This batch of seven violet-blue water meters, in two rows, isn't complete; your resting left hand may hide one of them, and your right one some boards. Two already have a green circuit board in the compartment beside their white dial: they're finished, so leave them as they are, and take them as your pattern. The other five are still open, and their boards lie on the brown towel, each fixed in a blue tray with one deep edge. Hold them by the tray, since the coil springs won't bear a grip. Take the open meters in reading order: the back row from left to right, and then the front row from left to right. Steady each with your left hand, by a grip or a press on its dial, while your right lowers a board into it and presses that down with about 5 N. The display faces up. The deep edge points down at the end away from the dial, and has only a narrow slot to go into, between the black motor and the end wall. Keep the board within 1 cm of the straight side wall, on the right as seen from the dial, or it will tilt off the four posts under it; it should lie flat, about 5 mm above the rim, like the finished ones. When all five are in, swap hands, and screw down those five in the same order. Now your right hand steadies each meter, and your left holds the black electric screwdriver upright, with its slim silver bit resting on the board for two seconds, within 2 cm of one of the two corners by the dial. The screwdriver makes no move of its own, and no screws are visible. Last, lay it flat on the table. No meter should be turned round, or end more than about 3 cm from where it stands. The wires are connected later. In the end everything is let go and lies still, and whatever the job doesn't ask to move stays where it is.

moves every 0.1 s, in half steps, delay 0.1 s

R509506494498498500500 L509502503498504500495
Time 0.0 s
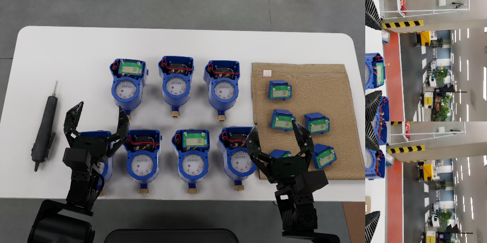C571 R558683320488507599599505512094e558667170 L451690334510503599599503490094e425675186

R520514489498496498500 L517506505496508503495
R548532472495492497500e576478482 L538508512490516504483e448498531
R569546460491488495500e602466477 L555512515487522504485e438498542
R593566446487484492500 L568508519485528508473
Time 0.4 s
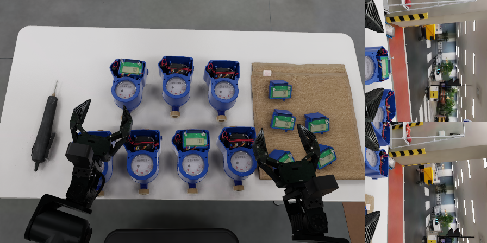C571 R566688316482509598598505517094e567664168 L457693335519511598598504480081e420676190

R606568440489482492500 L572512521485530507480
R619576436487484492500e584458494 L571508523485530507472
R619574436487484492500e584462505 L571512523483530507480
R615576435486482490500 L571508523485530507472
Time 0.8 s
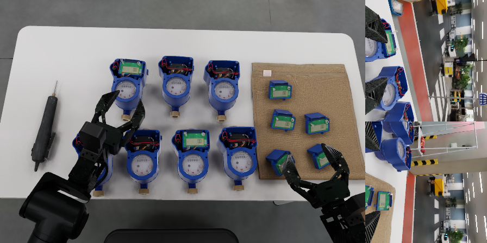C571 R586701303469517593595504531094e582658167 L472697339539525589591505459051e414677202

R615574437487482492500 L569508523485530507480
R618572440487484494495 L569516523483530509472
R618568442487484494495 L569514525485530508480
R605560448489486494494 L565512524485528507477
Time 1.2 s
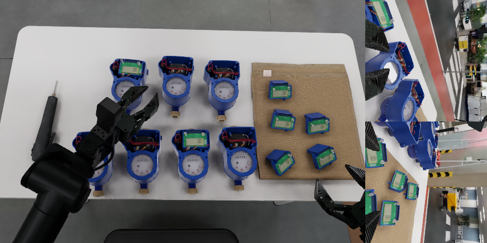C571 R604714291458526587590503543093e592655172 L484700342553536577581503442026e412677216

R595552458491490493500 L560514523485526507485
R565536473493494497500 L543508517491518506484
R540522485496496499500 L528504512494512503491
R517510493 L515504504496506501500
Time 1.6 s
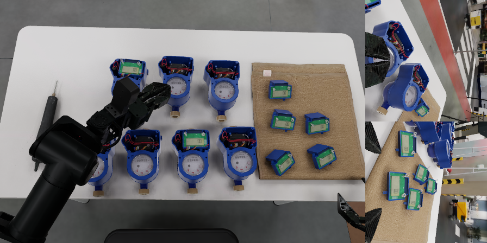C571 R619723283452532582587503549088e599657181 L494703345563544564571501430001e413676230

R508504499 L505500503
hold
hold
hold
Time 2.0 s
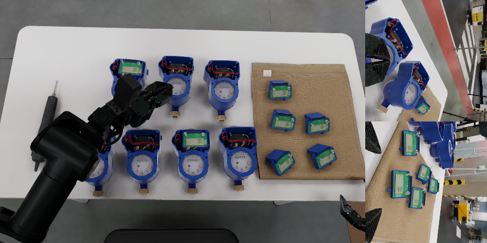C571 R621724283452533581587503550088e600657183 L495703346564545563570500429000e414675232

R494504513498500498500
R488510526495502497500
R471520555489504496500
R460532575485506494500
R454528576489502496500
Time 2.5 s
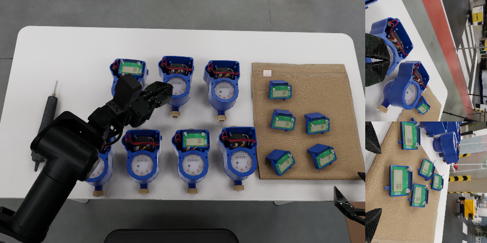C571 R617728293457540581589504546088e600658185 L495703346564545563570500429000e414675232

R458524568493500497500
R472520549
R479512534
R492508515
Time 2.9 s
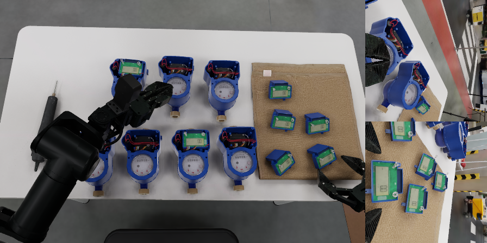C571 R611732302457543579589504546088e600659189 L495703346564545562570500429000e414675232

R497504505
R500504498
R500504498
hold
hold
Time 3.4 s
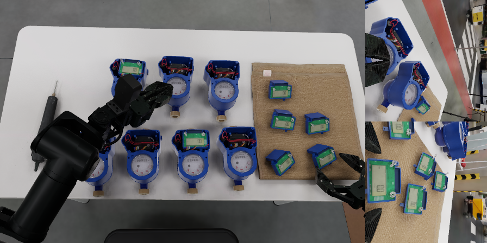C571 R611733304457543579589504546088e600660190 L495703346564545562570500429000e414675232

hold
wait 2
R500500500500500500474
R500500500500500500474
R500500500500500500478
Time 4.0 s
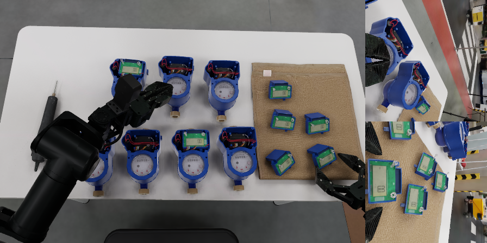C571 R611733304457543579589504546078e600660190 L495703346564545562570500429000e414675232

R500500500500500500490
R500500500500500502491
R500500500500500502491
R500486498
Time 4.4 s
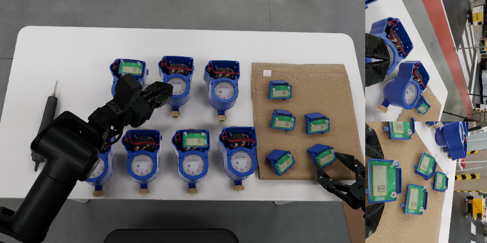C571 R611733304457543579589505546071e600660189 L495703346564545562570500429000e414675232

R501474496
R492442503498502498490
R482420511495504497490
R456394525493506495490
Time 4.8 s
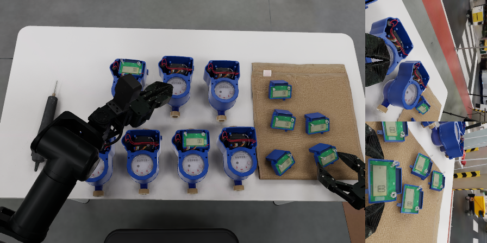C571 R609724304459545579590506543071e602655184 L495703346564545562570500429000e414675232

R441386534491510493490
R418380544491508493490
R411388549489508494490
R398410559489508494490
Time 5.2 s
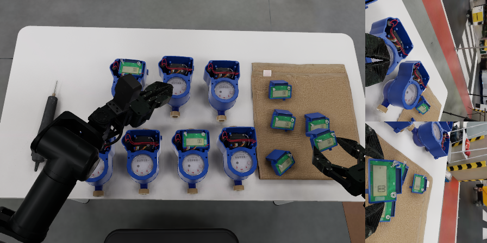C571 R598707311468553578594507534071e606649180 L495703346564545562570500429000e414675232

R388426569491508493490
R374454575491508495490
R371470580493508495490e473578632
R369482580493508497490e443586649
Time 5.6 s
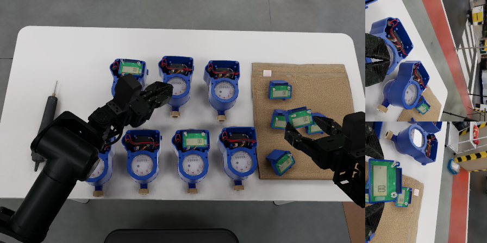C571 R575697325480563575597504522071e604657199 L495703346564545562570500429000e414675232

R365480581494508499490
R367484580492508499490
R366486583492508499490
R365488581490508500490e383518641
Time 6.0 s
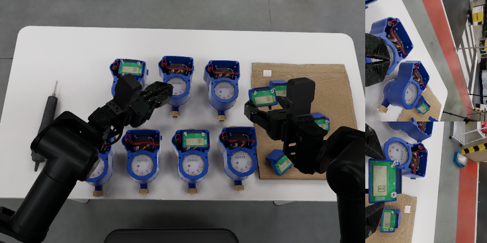C571 R554696338488569572599502514071e589670224 L495703346564545562570500429000e414675232

R365490579488510500490e391496627
R373494577489510498490
R366494574488510498490
R372496571488510498490 L503512504
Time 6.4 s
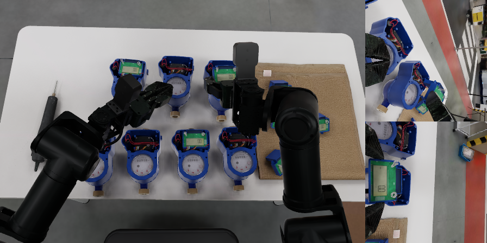C571 R530696353496574567600500505071e566670249 L495703346564545562570500429000e414675232

R370494572488510498490e422436594 L503522508500498500500
R392512560489510498490e463432583 L504540512
R415528552491508495490 L505552515500496502500
R450534530493504495490 L499546506
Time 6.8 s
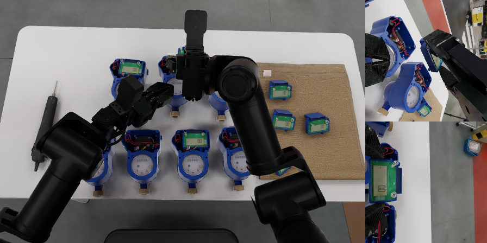C571 R506697366502580561600500497071e551660265 L496708348563545563571500430000e415676232

R471524519495502497490 L497526496
R489514510 L495510497
R497504505 L496506499
L496504501
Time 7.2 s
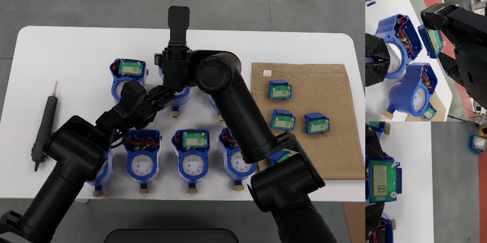C571 R501702369505581558600497495071e549654271 L496712348562545564572500430000e416677232

L496504501
L496504501
L496504501
L498504500
L498504498
L498504498
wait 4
R502508498 L498504498
R503518495500498498490 L498506498
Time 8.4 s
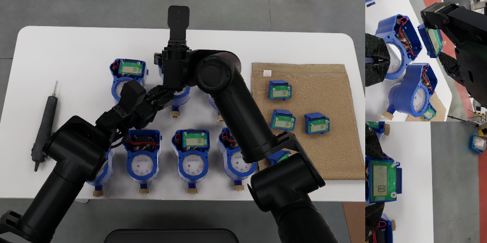C571 R500702370504581558600498495071e549654271 L496712348562545564571500430000e416677232

R503528493 L498506498
R501530496e521494507 L498506498
R500530502e522486513 L498506498
R508524511 L498506498
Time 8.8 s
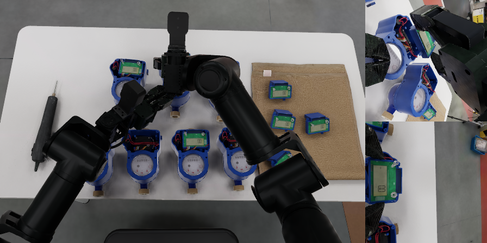C571 R500706369504581558600498496071e551654271 L496712348562545564571500430000e416677232

R502520510 L498506498
R501520508 L498506498
R498522502e508488509 L498506498
R500526500e511490508 L498506498
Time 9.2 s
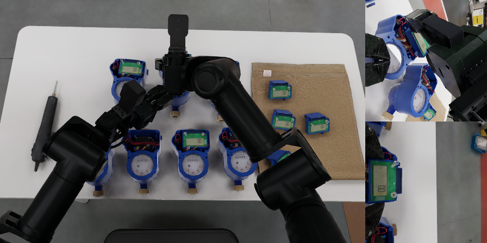C571 R500711370504581558600498496071e552652272 L496712348562545564572501430000e416677232

R508524501 L500506498
R506522499 L500506498
R504512499 L500506498
R506508499 L500506498
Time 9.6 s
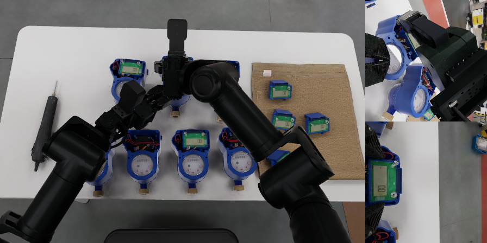C571 R500715370504581558600497496071e553651273 L496712348562545564572501430000e416677232

R502502500 L500504498
R502502500 L500504498
L500506498
L500506498
L500504498
L500504498
L500506498
L500506498
L500504498
L500504498
L500506498
R500500500498500500514 L500506498
R500500500498500500511 L500504498
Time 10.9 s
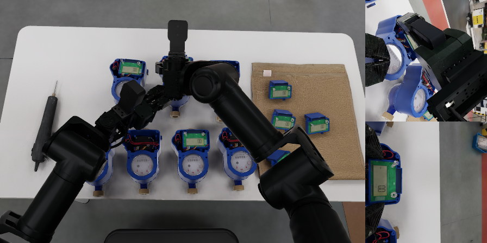C571 R501715370505581558600497496072e553651273 L496712348562545564572501430000e416677232

R496484499 L500504498
R495472497500500500496 L500506498
R497462496502500502482e520486511 L500506498
R499460496500500502483e524482512 L500504498
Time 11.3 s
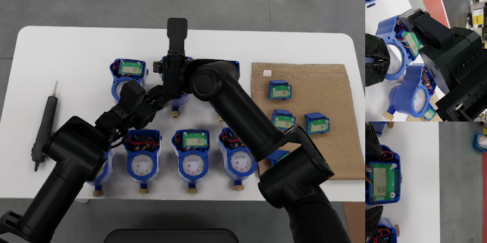C571 R500711369504582557600498495076e554650273 L496712348562545564572501430000e416677232

R506476499502498498466 L500504498
R500490498502498498474 L500506498
R501502496500500498465 L500506498
R501504496498500500476 L500504498
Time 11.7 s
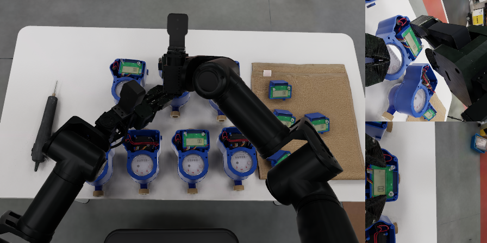C571 R501708369505581558600497496045e557649275 L496712348562545564572501430000e416677232

R500504498498498500470e513488508 L500504498
R502504498500500500479e514486510 L500506498
R508512501502500498477 L500506498
R499524492498498500486 L500504498
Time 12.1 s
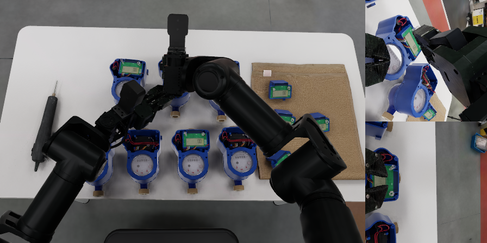C571 R501708369505581558600497496011e558648275 L496712348562545564572501430000e416677232

R498526490498500500493 L500504498
R501522492 L500506498
R499514492 L500506498
R497508494e509492505 L500506498
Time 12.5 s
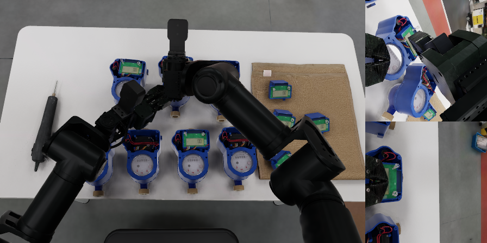C571 R501711368505581558600497496000e558649275 L496712348562545564572501430000e416676232

R497508494e509492505 L500506498
R499508494 L500506498
R499508494 L500506498
R499508494 L500506498
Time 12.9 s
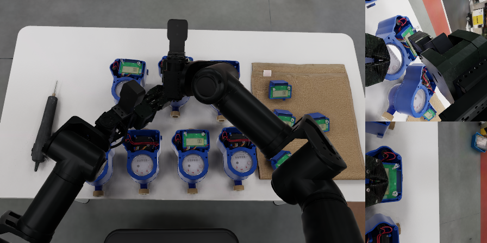C571 R501711368505581558600497495000e558648275 L496712348562545564572501430000e416676232

R499508494 L500506498
R499508494 L500506498
R499508494 L500506498
R499508494 L500506498
R499508494 L500506498
R499508494 L500506498
R499508494 L500506498
R497496496 L502502498
R498486498 L502500500
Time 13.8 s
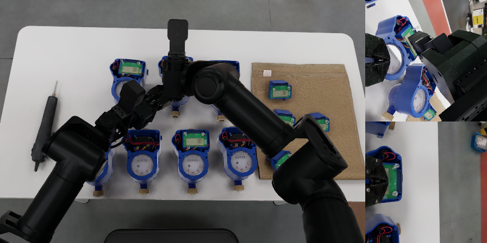C571 R501711368505581558600497496000e560648275 L496712348562545564572501430000e416676232

R509474492500494498514 L502492500
R519462493504492497506 L502484502
R553464487505484493508 L504478499
R573472476507474491500e601484486 L504470501
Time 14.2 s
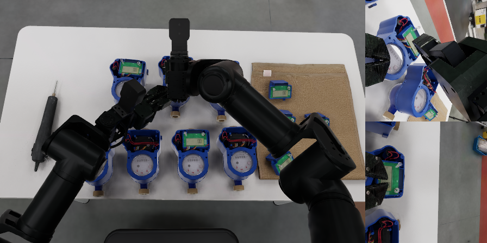C571 R504706365503581559600494504006e568646274 L495712347561547563572500430000e416676232

R606484467508464487512e631480471 L512468502502502498500
R617492459509458482510 L519466505502504498500
R628496455511458482517 L531468505502506500500
R624498450509456482512 L541470503502508500500
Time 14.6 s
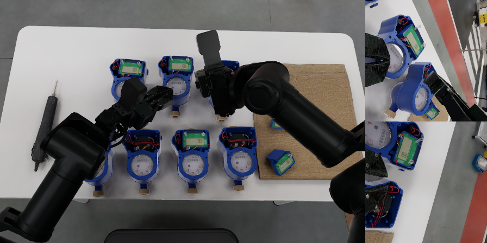C571 R523704359495578563595484527017e588643268 L496712347561550562571500430000e416676234

R627498449509456482517 L551470504500510502500
R625496449509456482512 L554472505499510504500
R625496449509458482518 L561470504499512506500
R623498448507458483513 L565470504497514507500
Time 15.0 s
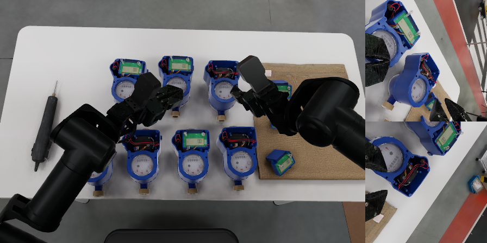C571 R548704350483574565578470554034e612631252 L504711346562555556567500426000e420675240

R623502446507458483517 L573468502495514507500
R625504445507458483512e552440394 L574468504497514507500
R624514441505458483515 L576468504497516507500e531468568
R629520445507458483510 L571472503495514509500e532462570
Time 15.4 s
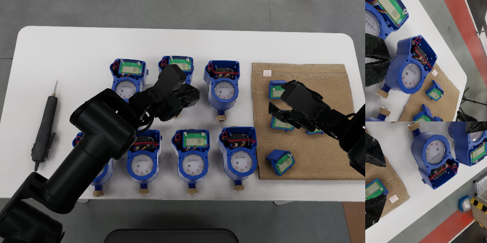C571 R572704340472573562552457574052e625619232 L516709345563562547560500420000e427672251

R631530446507458483511 L566470506497514507500
R633540444505458481507 L565470504499514504500
R629548449507460483507 L553476504499510504500
R626550453507460483505 L551476502499510504500
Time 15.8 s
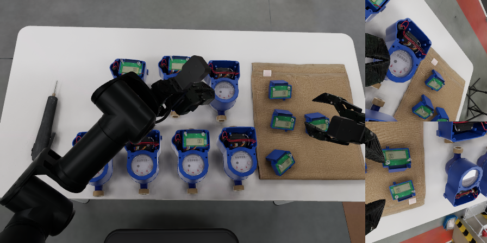C571 R596709330461573556519447583064e628614224 L526708345561568539554500416000e433666261

R609552458506466485500 L541478501498508502500
R589544471506472489500 L535476504500506500500e511472531
R558530482503482493500 L527478504e500476526
R539518492501490496500 L517478507504504499500
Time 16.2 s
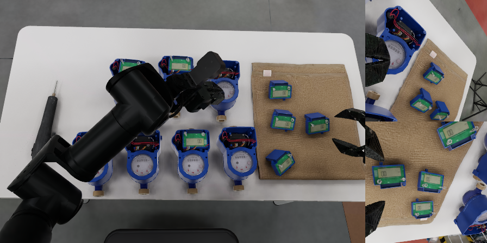C571 R616720321455576548492443582068e625622229 L532707344561572535550499414000e437661267

R516502499 L515482504
R505496505 L514482502
R497492505 L514482502
R495492505 L514482502
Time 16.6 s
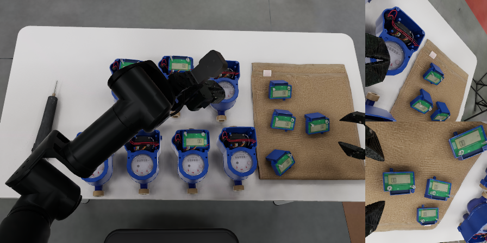C571 R619721321456576547490443582068e624625232 L532707345560572535550500413000e437660268

R495492505 L514480502
R495492505 L512484500
R496494501 L508490501
L504494501
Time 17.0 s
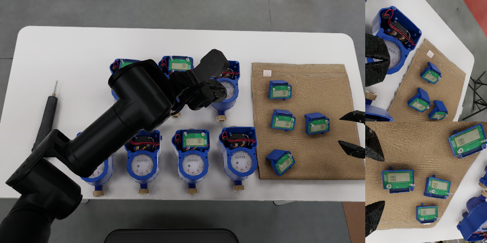C571 R618720321455576548490443581068e624625232 L534705345561571535549500413000e437659268

L502496500
hold
hold
hold
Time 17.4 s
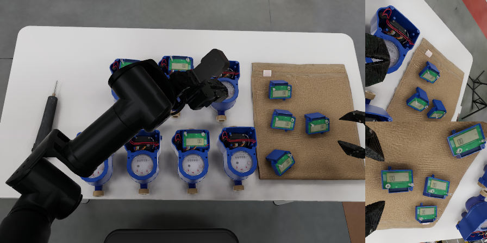C571 R618720321455575548490443581068e623626233 L534705345562571535549500413000e437659268

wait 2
R497508507
R494516511502498500500
R485538523502494498500
R481552531502492498500
R477548534502494498500
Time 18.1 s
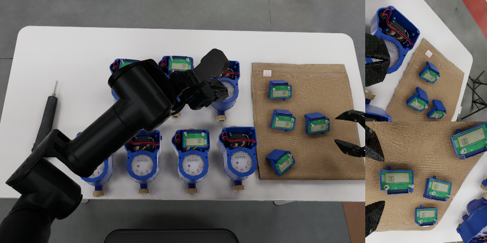C571 R617725324454575547487442580068e621629237 L534705345562571535549500413000e437659268

R482542529
R487530520
R488524514e460530541
R497512507e474518527
